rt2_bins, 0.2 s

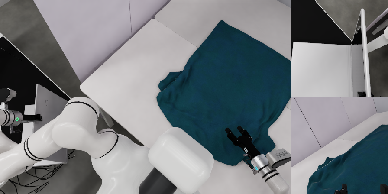R 409 -107 124, 42 85 -32, 76 -52 -40, 63. L -100 560 99, 31 5 -95, 73 -66 20, 10. Camera -17 15 1048, 29 26 -92, 66 -75 0

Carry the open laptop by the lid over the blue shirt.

0 128 128 128 128 128 128 0 131 126 129 127 126 128 255
